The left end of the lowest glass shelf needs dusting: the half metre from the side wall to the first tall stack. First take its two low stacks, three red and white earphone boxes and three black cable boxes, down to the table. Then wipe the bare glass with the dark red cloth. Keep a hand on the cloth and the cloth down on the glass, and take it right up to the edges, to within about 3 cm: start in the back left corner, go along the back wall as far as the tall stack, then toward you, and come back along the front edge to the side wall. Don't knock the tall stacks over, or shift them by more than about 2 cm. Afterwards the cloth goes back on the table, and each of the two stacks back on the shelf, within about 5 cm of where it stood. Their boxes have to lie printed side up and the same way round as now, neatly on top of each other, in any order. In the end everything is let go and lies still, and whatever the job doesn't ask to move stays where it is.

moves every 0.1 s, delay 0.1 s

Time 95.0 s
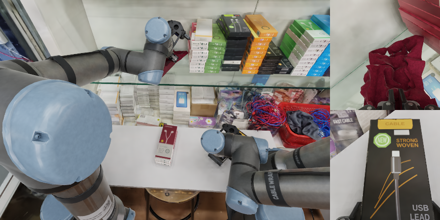C549 R566690354539585535567500425088 L499616437508571570577540451010

L499500474
L499500474500498500490
L500500474
L500500480
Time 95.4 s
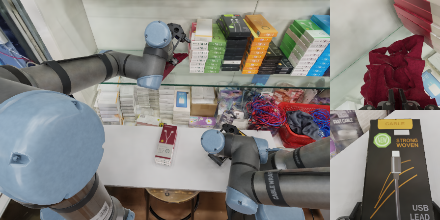C549 R566690354539585535567500425088 L499616431507571570577540451010

L501500480500496500490
L503500479500494500490
L504500479500492500490
L507501479499487499490
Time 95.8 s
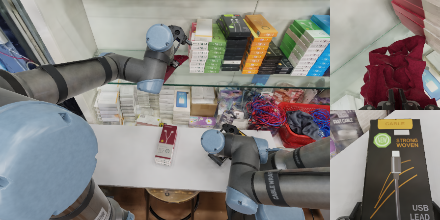C549 R566690354539585535567500425088 L499616427505571571579540454010

L509501480499482499490
L509501483499482499490
L511500484500479499490
L512500483500478499490
